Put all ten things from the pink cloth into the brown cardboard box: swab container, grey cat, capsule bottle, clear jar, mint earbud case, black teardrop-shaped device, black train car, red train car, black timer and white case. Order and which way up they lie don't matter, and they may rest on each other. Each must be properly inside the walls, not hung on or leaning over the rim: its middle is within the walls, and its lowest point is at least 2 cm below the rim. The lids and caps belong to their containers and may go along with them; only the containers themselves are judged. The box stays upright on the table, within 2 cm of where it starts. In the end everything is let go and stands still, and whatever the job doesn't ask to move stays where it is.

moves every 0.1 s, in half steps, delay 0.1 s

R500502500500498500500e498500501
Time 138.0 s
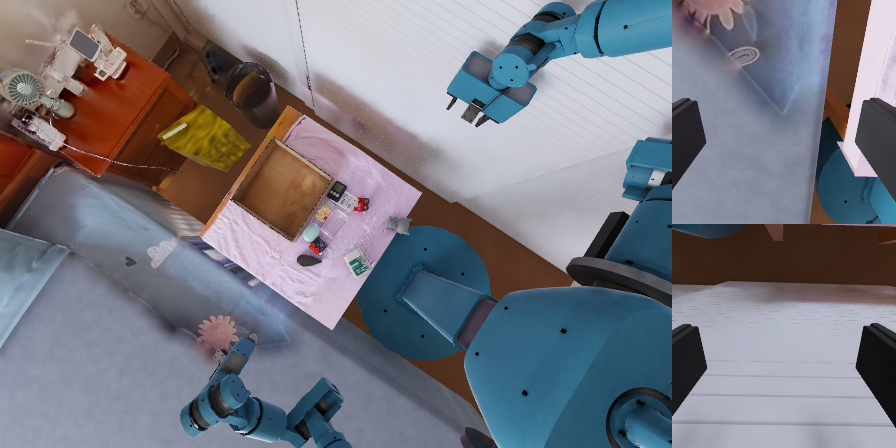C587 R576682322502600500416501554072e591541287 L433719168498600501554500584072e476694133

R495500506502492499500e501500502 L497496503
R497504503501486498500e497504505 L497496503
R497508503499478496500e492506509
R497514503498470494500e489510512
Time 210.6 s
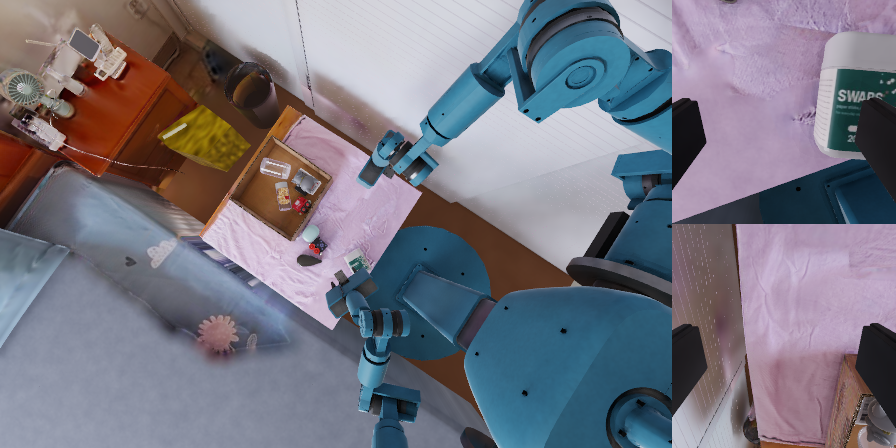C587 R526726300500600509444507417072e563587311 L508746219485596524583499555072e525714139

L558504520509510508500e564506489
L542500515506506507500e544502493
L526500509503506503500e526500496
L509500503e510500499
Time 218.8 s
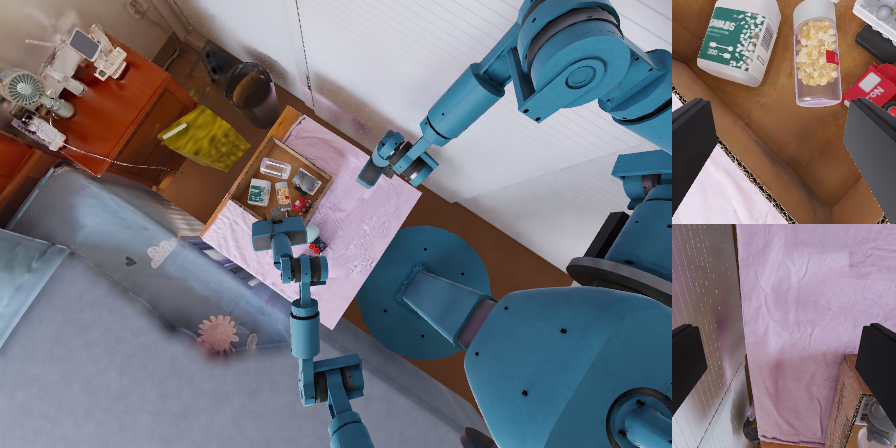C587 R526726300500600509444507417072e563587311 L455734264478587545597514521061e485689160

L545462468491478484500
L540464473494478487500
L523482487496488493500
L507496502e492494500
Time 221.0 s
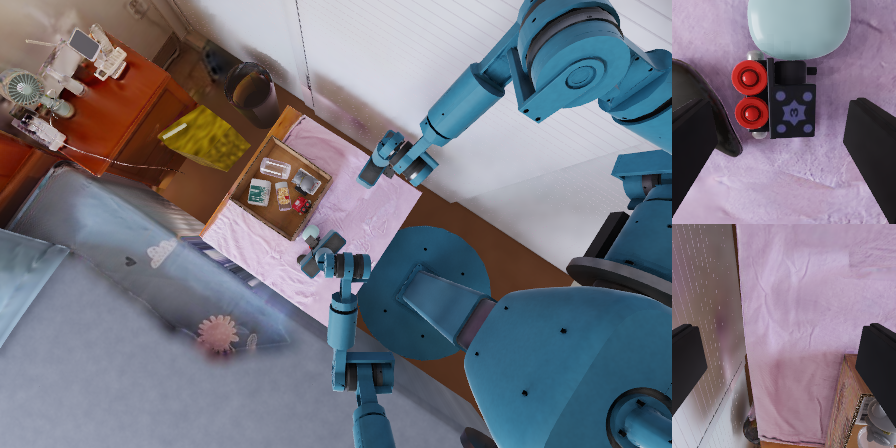C587 R526726300500600509444507417072e563587311 L484751241487598512569501573061e504698162

L500516500
L499514502e480496496
L497524503500498500500e477496492
L496516499
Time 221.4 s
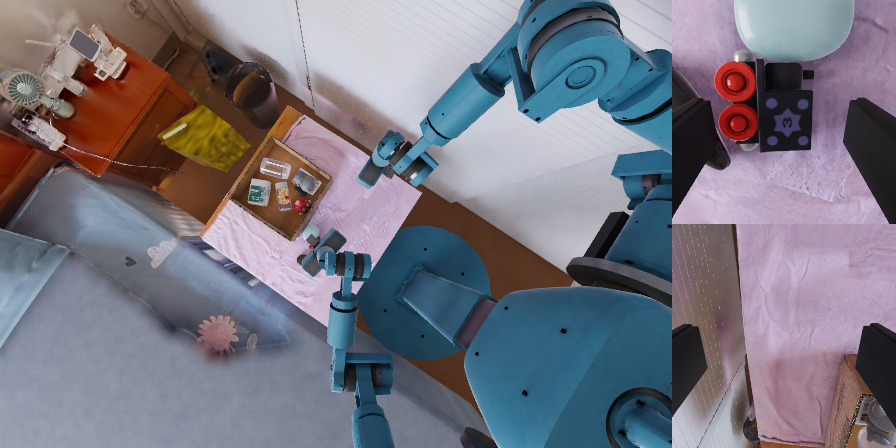C587 R526726300500600509444507417072e563587311 L485755242487598512568500574061e503698161

L496514501
L497522503
L498516501
L498514501
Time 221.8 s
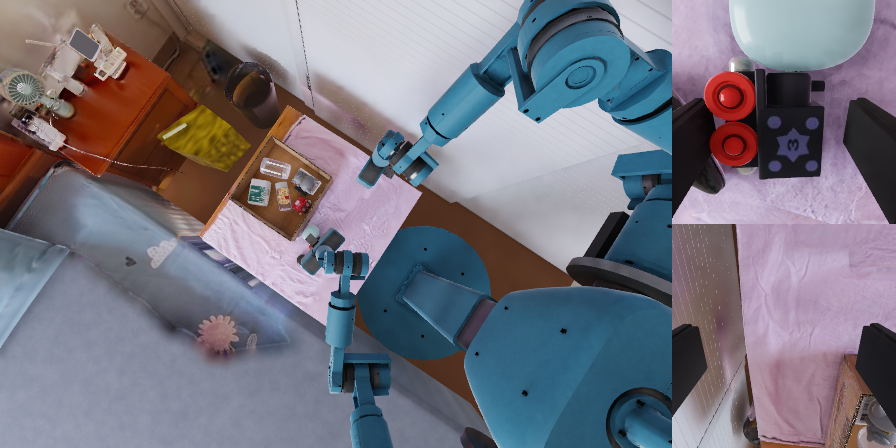C587 R526726300500600509444507417072e563587311 L484759243487598511567501574061e502698161

L499518502
L498512501500498500474e491498497
L500502500500498500474e489498497
L498500501500500500485
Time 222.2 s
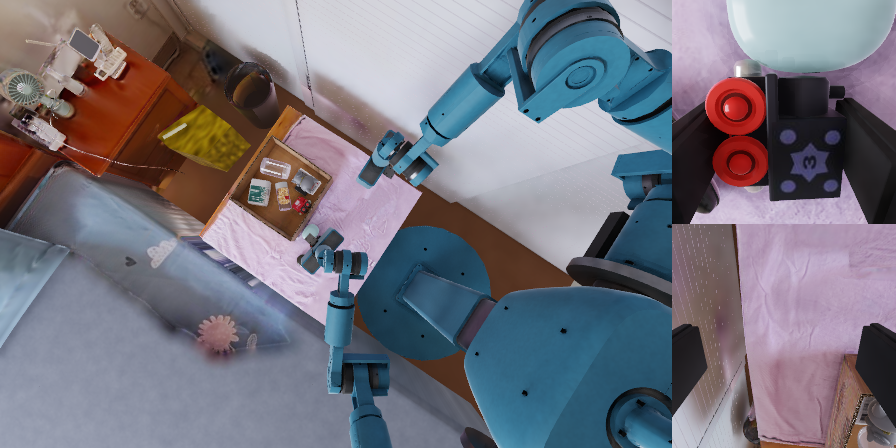C587 R526726300500600509444507417072e563587311 L483761243486598512567501574048e501698160

L500500500500500500487
L500500500500500500487
L500500500500500500487
L502470499
L501440502
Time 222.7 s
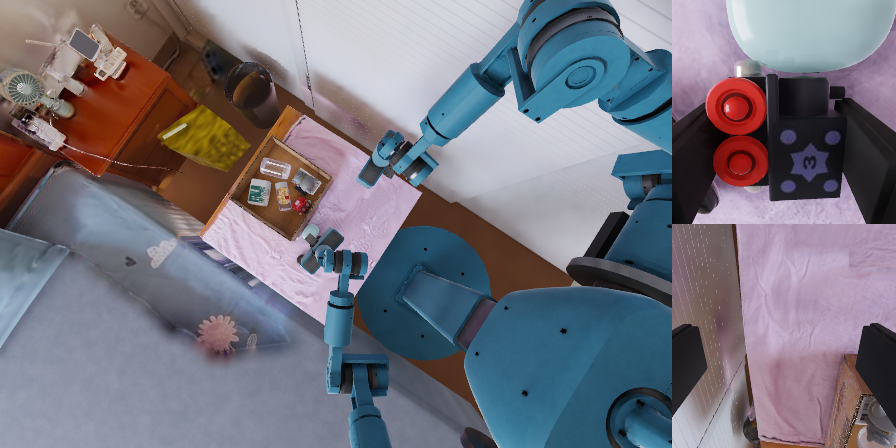C587 R526726300500600509444507417072e563587311 L484759242487599511567501574048e500697161

L493420511
L486408517503498503490
L462416534508494506490
L445430552511492509490
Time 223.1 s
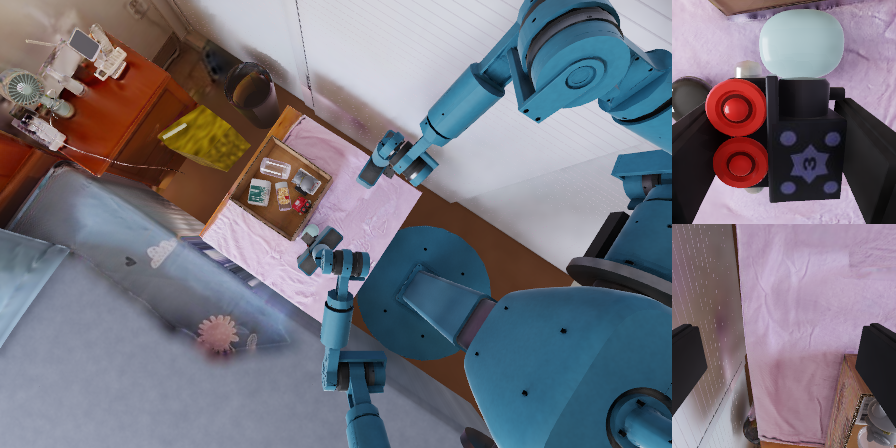C587 R526726300500600509444507417072e563587311 L479742246484598513566501576048e497692166

L438432556511490509490
L439434556511490509490e455442530
L443438553511490509490e454444526
L445444546509492510490
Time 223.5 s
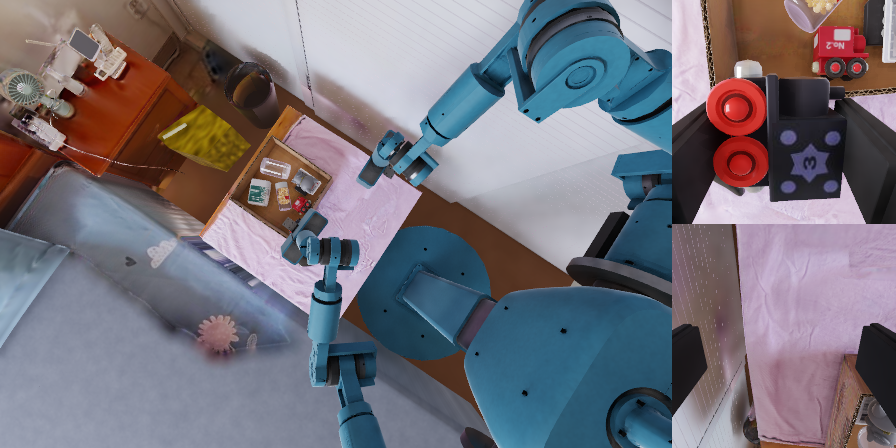C587 R526726300500600509444507417072e563587311 L467728258476595520560498580048e491683172

L472470525506496505490
L493490506
hold
hold
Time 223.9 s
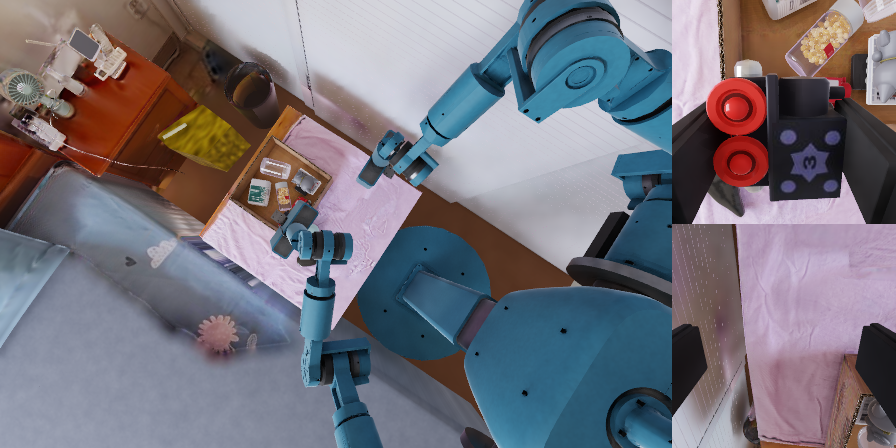C587 R526726300500600509444507417072e563587311 L463724261474594522558498581048e488679174

L499516504e504504499
L491558513502498499490e510512497
L484600517502496501490e517520493
L484624511e520524492
L490614501e520522492
